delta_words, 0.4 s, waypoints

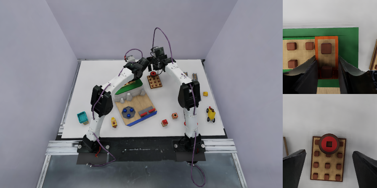R 111 813 723, -20 70 69, 96 0 28, 76. L -59 803 618, -30 72 63, 90 -1 44, 31. Camera 950, 1 86 51, 100 -1 0

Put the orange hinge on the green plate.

R near 1 tipnear 1 close 1 L down 14 near 2 tipnear 1 tipleft 1 close 14
